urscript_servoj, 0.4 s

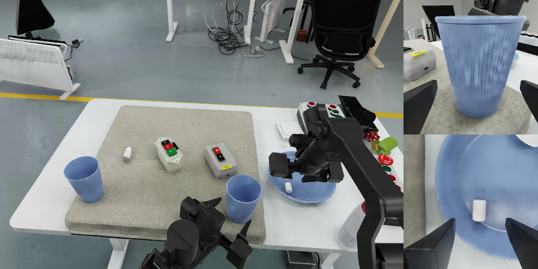R joints 5 128 123 -70 -5 3, 488 -190 18, 24 11 -96, 6 -99 -10, 51. L joints -37 93 29 56 0 0, 346 -12 45, 79 -60 -12, -61 -79 0, 85. Camera -1 38 605, 74 6 -67, 9 -100 2
servoj([0.0914, 2.2398, 2.1531, -1.2292, -0.0883, 0.0546]) # right
rq_move(104) # right
servoj([-0.6463, 1.6166, 0.5100, 0.9816, 0.0043, -0.0041]) # left
rq_move(2) # left

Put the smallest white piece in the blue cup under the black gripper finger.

servoj([0.1060, 2.2592, 2.0123, -1.0723, -0.0720, 0.1166]) # right
rq_move(147) # right
servoj([-0.6463, 1.7554, 0.6307, 1.0057, 0.0056, -0.0072]) # left
rq_move(1) # left
